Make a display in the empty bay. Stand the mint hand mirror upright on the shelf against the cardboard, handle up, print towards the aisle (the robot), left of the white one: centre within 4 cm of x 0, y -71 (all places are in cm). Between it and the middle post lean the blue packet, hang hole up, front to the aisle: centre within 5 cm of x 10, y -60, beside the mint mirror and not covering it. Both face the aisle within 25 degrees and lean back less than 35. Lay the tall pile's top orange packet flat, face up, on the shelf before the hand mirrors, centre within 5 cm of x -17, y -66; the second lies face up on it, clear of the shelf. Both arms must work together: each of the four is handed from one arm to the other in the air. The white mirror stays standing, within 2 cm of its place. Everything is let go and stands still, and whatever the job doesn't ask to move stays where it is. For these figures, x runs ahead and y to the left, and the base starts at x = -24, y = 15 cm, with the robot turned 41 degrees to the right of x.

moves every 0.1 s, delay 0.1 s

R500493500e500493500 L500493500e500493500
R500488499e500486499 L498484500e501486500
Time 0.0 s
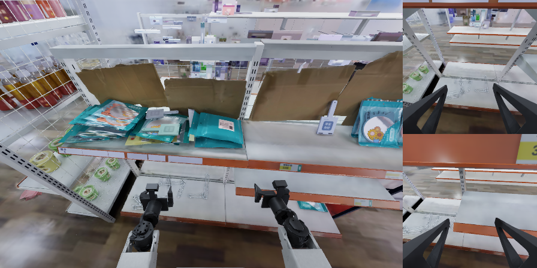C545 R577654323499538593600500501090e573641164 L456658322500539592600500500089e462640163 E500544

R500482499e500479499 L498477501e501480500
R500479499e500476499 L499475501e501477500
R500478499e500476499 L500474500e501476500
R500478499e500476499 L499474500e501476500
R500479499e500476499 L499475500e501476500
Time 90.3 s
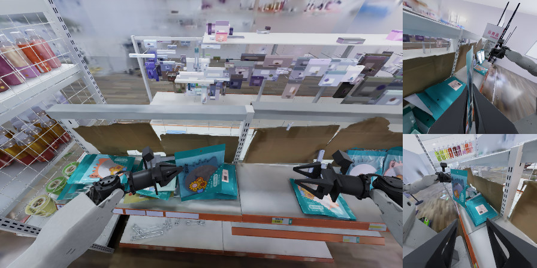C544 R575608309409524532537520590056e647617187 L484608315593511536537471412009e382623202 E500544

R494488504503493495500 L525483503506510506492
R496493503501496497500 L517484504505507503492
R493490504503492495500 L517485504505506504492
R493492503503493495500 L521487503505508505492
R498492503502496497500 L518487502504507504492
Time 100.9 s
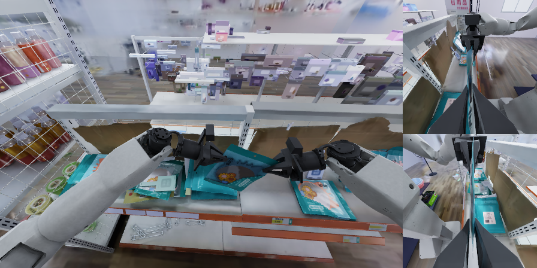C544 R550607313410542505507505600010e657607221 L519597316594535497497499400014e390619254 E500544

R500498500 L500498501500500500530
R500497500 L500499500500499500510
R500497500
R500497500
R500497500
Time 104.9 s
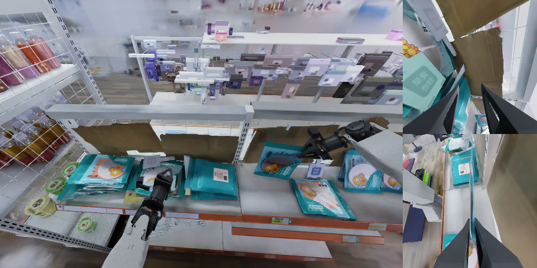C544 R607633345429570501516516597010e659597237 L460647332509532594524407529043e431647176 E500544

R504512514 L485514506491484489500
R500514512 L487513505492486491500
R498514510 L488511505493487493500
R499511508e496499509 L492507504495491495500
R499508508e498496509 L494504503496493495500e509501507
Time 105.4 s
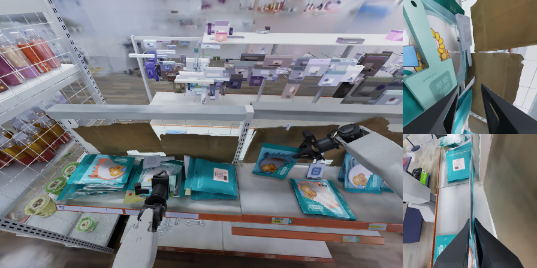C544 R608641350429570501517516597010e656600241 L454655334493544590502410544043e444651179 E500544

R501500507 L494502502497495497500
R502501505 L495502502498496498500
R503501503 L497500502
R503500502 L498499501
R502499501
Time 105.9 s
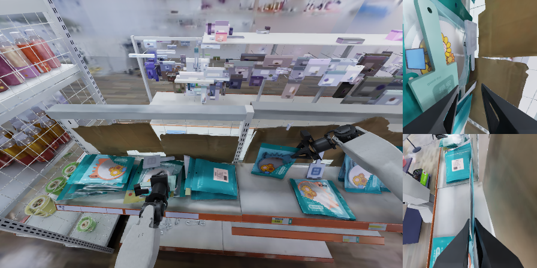C544 R608641352428569502517515597010e656600243 L452656335490547588497412547043e447652181 E500544

L499498500
L499498500
L499498500
L500498500
L500498500
L500498500
L500498500
hold
L500498500
L500498500
L500498500
L500498500
L500498500
L500498500
L500498500
L500498500
L500498500
hold
L500498500
L500498500
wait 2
R500498500499500500540 L500504500
R500498500499500500540 L500509500
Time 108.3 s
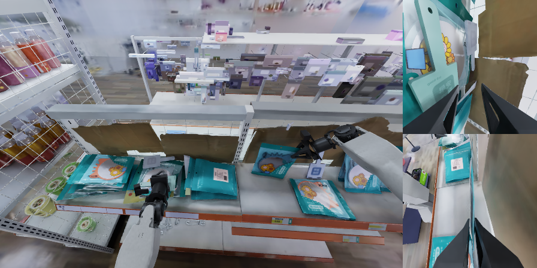C544 R608642352429570502518515597016e656600243 L452657335489547588497412547043e447652181 E500544

R500497500500500500539 L500518498
R499495500500499501518 L501524497
R503492499500499501505 L509518491
R507489500e506487500 L516509485
R515483500e509482499 L520506481
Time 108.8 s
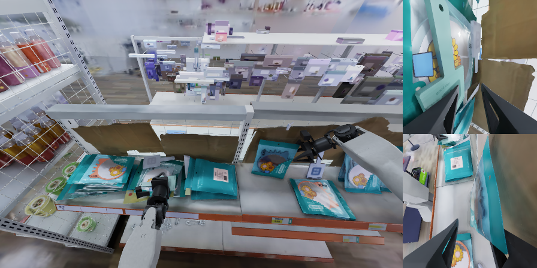C544 R608641352428569502517515597055e657599243 L452661334487544589497410544043e449651178 E500544

R521476500 L523506479
R527471499 L517495484
R525472495 L512484489
R516480478 L513477480504501500500
R509485463 L515475468511500501500
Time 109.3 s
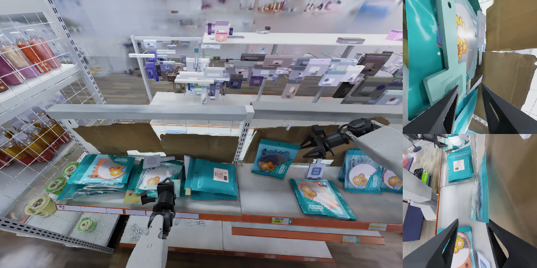C544 R617631350428569503518514597055e661591239 L460658327489544589497410544043e451648170 E500544

R505491451e527453458 L518490457513500502500
R506498467e517464473 L513505466507500501500
R504496466e516458473 L512511464508500501500
R503492469 L511515470512500502500
R501494465 L510524472514500502500e498480473
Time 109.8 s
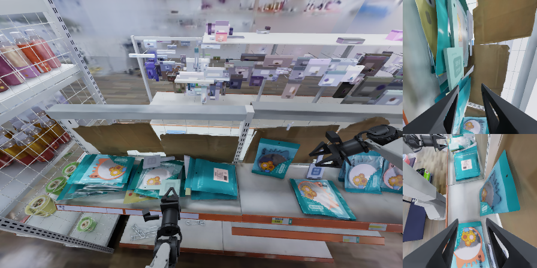C544 R617628335427568503517513598055e669576227 L466653312488520597500402520043e453641154 E500544

R505497474 L509533482507500501500e496490488
R504497485 L504524496505500501500
R502497493 L501507507504500501500
R498498496 L499498510
R499499498 L499497506
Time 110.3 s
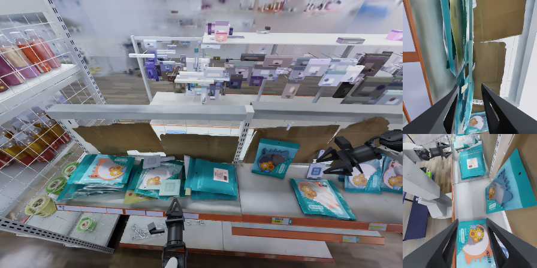C544 R620627327429570502517515597055e672564221 L470665309488512599501401513043e453638150 E500544

R499499499 L499497502
R499498499 L499497500
R499498499 L500497500
R499498499
R499498500
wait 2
R500498500
R500498500
R500498500
hold
R500498500
R500498500
R500498500
R500498500
R500498500
R500498500
R500498500
hold
R500498500
R500498500
R500498500
hold
R500498500
R500498500 L499499502500502500494
R500498500 L498499504500504500494
R500498500 L496500511499506500500
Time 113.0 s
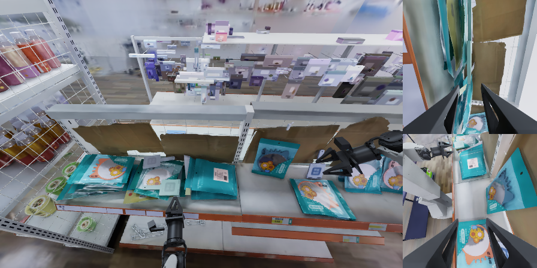C544 R620627327429570502517515597055e672564221 L470665310490513599500401513038e452639152 E500544

R500498500 L494499518500506500500
R500498500 L495497523501504500500
R500498500 L497498525
R500498500 L499498519
R500498500 L499497514
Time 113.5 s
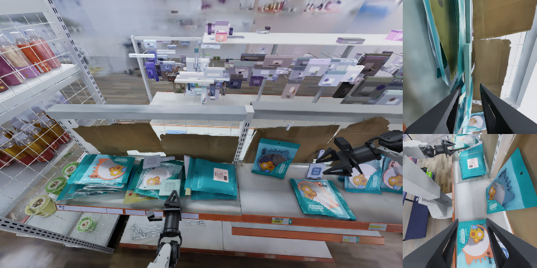C544 R620627327429570502517515597055e672564221 L468666319496512599501401513038e448643158 E500544

R500498500 L500497506
R500498500 L500499502
R500498500
R500498500
R500498500
R500498500
R500498500
R500498500
R500498500
R500498500
R500498500
hold
R500498500
R500498500
R500498500
R500498500
R500498500
R500498500
hold
R500498500
R500498500
hold
R500498500
R500498500
R500498500
R497498500500501500495 L500498500500500500462
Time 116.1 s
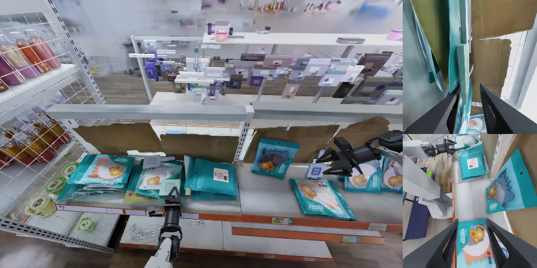C544 R620627327429570502517515597055e672563221 L468665321496512599501401512038e448644161 E500544

R495497499500502500495 L500498500500500500462
R489496498501503501500 L500498500500500500476
R484497496502503502500 L500498500500500500493
R479495495502505502500 L500498500500500500493
R474493495503506503500 L500497500500500500493
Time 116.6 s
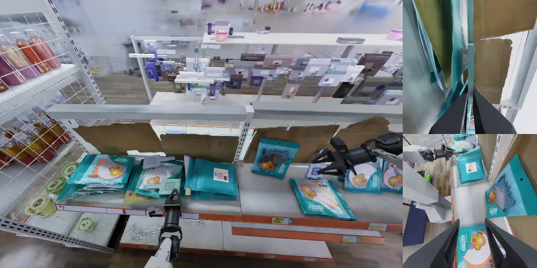C544 R612626327427567509523512597050e673560220 L468665321496512599501401513007e448644161 E500544

R468493493503506503500 L500492499
R465493492504507503500 L500487498
R463492492504507504500 L499473494
R464492491504507504500 L500458492501500501493
R464492493504508504500 L511456492505505508493
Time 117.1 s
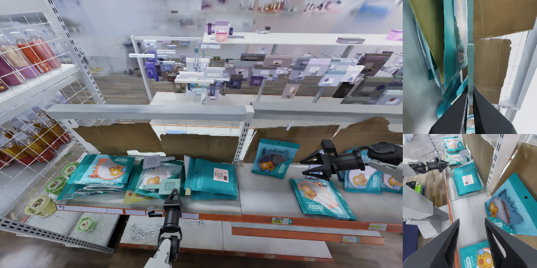C544 R595623325424561524535507593050e673552218 L468658319496514599500401514007e446643160 E500544

R463492493504508504500 L522462494509510515493
R462491493504507504500 L530476496510513519493
R462491493504507504500 L533487498510514520493
R462491493504507505500 L533492501511514521493
R461492493504507505500 L532494503511515521493
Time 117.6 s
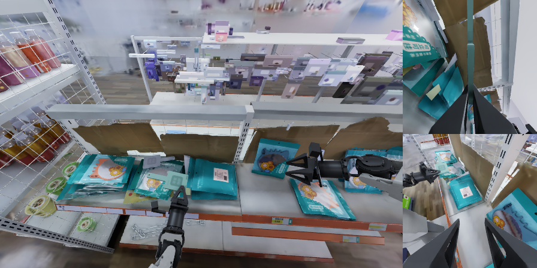C544 R578621322426554539548503587050e673551217 L482648317514499599532405495007e436642162 E500544

R461492493504507505500 L532494503511514521493
R459492493504507505500 L532494503511514521493
R459492492504508505500 L533494503511514521493
R459492493504508506500 L533494503511515521493
R459493492504507506500 L532494503512515521493e473500534
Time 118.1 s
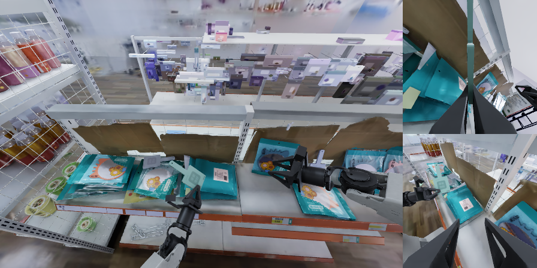C544 R560617320429545555561499579050e673561218 L499647317540492591558425468007e424644173 E500544

R459493493504507506500 L532494503512514521493
R460492493504506505500 L531494503511514520493
R461492493503506505500 L530494504511513520493
R466492494503506505500 L528493503510512518493
R469492494503505505500 L525493503510511516493
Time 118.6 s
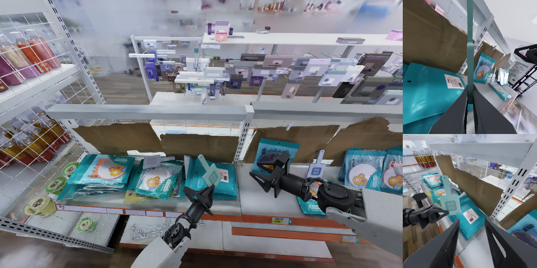C544 R543615318434536567571499570050e668582221 L515646317562495578568456442007e416645187 E500544

R474493495503504504500e482544500 L520494503508510514493
R477494496502504503500e482542499 L518495503507509512493
R482497496501503503500 L514495503506506509493
R485498497501502503500 L511495502505505507493
R491496500 L508496501503503505493
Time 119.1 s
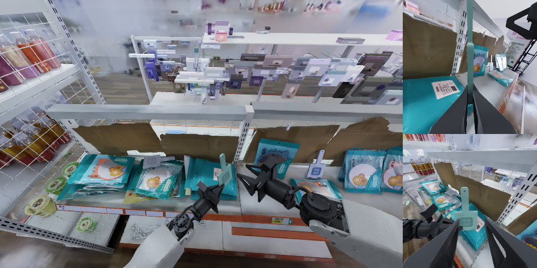C544 R533613316437530572575501566050e662598222 L523645318573500569566475430007e412645198 E500544

R493496500 L505496501502503504493
R496497499 L502496501
R499497500 L501497500
R499497500 L500498499
R500497500 L500498499
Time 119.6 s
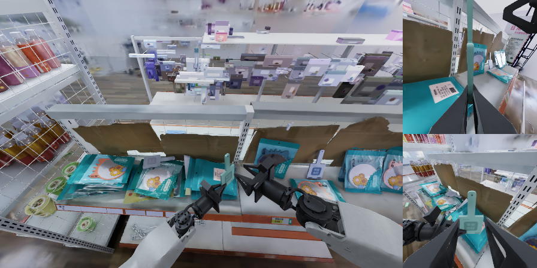C544 R532613316438529572576500565050e659603223 L525645318575502567565479427007e412645200 E500544

R500497501 L500498500
R500497501 L500497500
R500498501 L500497500
R500498500 L500497500
R500498500
R500498500
hold
hold
R500498500
R500498500
R500498500
R500498500
hold
hold
R500498500
R500498500
hold
R500498500
R500498500
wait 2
R496499504
R493499508
R486500515500499501500
R482502522500498501500
R480503523
R482501521
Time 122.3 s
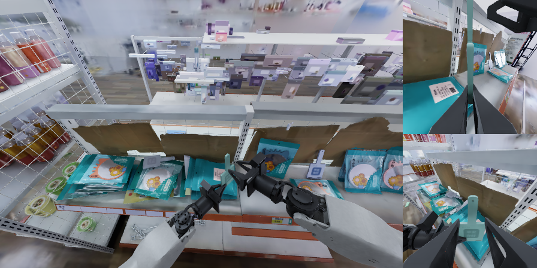C544 R526615323437530571575500566050e654610227 L525645318575502567565479427007e412645200 E500544

R487501514
R492500509
R496499504
R499499502
hold
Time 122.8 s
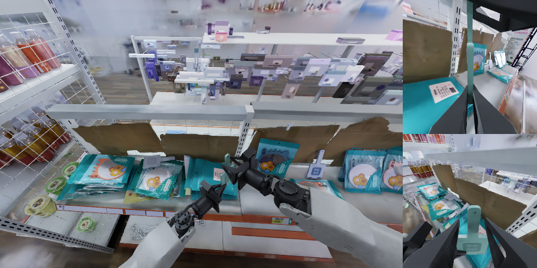C544 R522616327436529571575501566050e648617231 L525645318575502567565479427007e412645200 E500544

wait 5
R500498500
hold
R500498500
hold
hold
hold
R500498499
R500498500
hold
R500498500
hold
R500498500
hold
R500498500
R500498500
R500498500
hold
R500498500501500500460
R500498500501500500460
R500498500500500500464
R499498499499500500479
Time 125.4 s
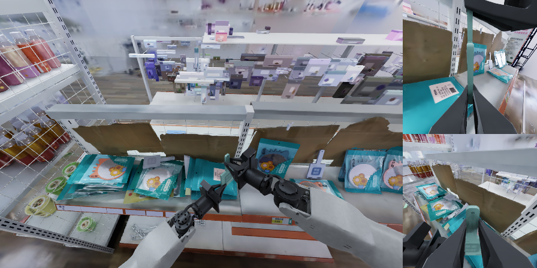C544 R522616327436528572575500566022e648617231 L524645318574502567565479427007e412645200 E500544

R500498499500500500479
R500499499500500500479
hold
R499498500
R500498500
R500498500
R500498500
R500498500
hold
R500498500
R500498500
R500498500
R500498500
R500498500
R500498500
R500498500
R500498500
R500498500
R500498500
R500498500
R500498500
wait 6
L500499500500500500538
L500499500500500500538
R500498500 L500498500500500500531
R500496501 L500498500500500500511
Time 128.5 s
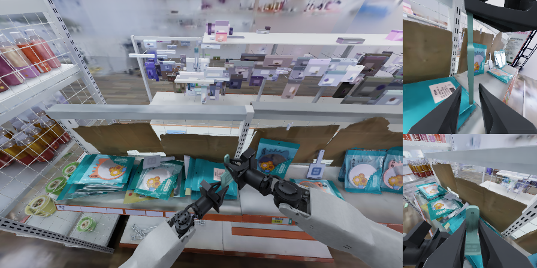C544 R522616327436529571575500567022e648617231 L524645318574501567565479427042e411645200 E500544

R500496501 L500498500
R500497500 L500498500
R500498500 L500498500
R500498500
R500498500 L496498496
R500498500 L493498493
R506497502 L483499484
R512496504 L475499476500499500500
R527494509 L464497470499494503500
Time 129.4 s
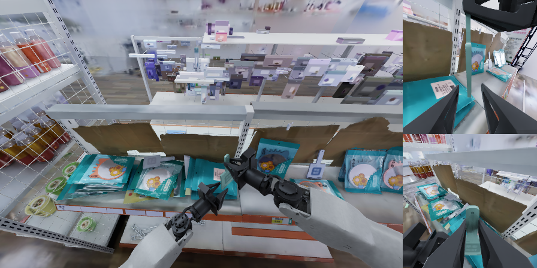C544 R522615327435528571574501567022e650614230 L520645314574501567566480427043e407642196 E500544

R541495513500502499490 L460496467497491506500
R532498510500502498490 L474496475497494504500
R537506508499505497490 L476495476497492505500
R524505504499504499490 L481495486498493504500
R536509506498506499490e514478483 L475491479498491505500e481475478
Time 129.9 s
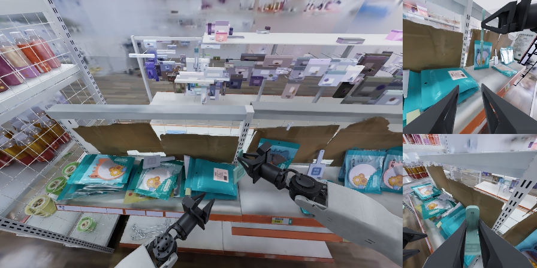C544 R538615332439528574577501564022e658604226 L505642304563508577577483439043e396631183 E500544

R526505505499504499490 L481495482498493504500
R538511507499508499490 L476495479497491506500
R525511502498506499490 L481494484498493504500
R536513505498508499490 L476491481498491505500
R525508504498505499490 L482494483498494504500
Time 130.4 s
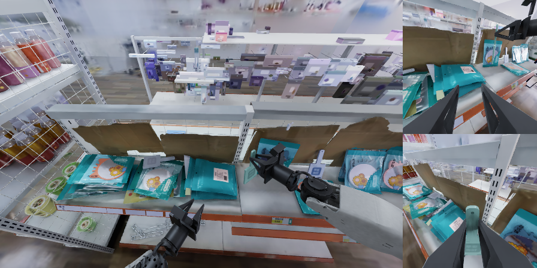C544 R552619335447529579583502555022e663595220 L494640296551515585586488451043e389622174 E500544

R537510507499509498490 L474494477497491506500
R549515509498511498490 L466491472496487507500
R558518510498513499490 L462488471497485508500e476456481
R563521510497514497490 L465492468495487508500e472454489
R561519510498514498490e509470492 L475493474496492506500
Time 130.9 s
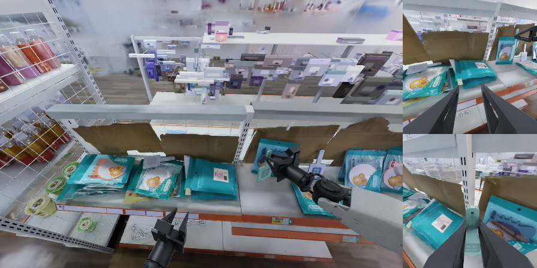C544 R575626340464532588593502538022e668583217 L479636285529524593596496471043e382609166 E500544

R559518509498513498490e507474494 L482494482497494504500
R561520509497514499490 L488495489499495502500e486481505
R561523508496514498490 L493496492499497501500e486485511
R560519509498513498490 L498497496
R559516511499513498490 L499496500
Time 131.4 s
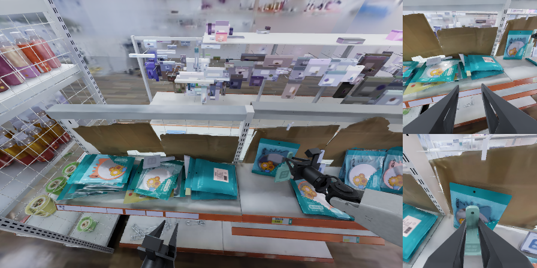C544 R603635345485535592599503515022e671574215 L473635280523528593597500476043e375599167 E500544

R557515511498513498490 L499497500
R554515511498512499490 L499498500e494496509
R542514513499509500490 L499498500e493496511
R533514516500508499490 L500497501
R520515520500505500490 L500498500
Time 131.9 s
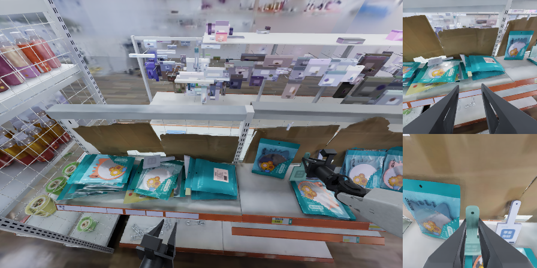C544 R628643351503538593600499497022e670575215 L473635280522527594597501477043e373598169 E500544

R509518522
R502516524 L500498500
R502515524 L500498500
R500508519 L500498500e496497508
R500503513 L500498500e495497508
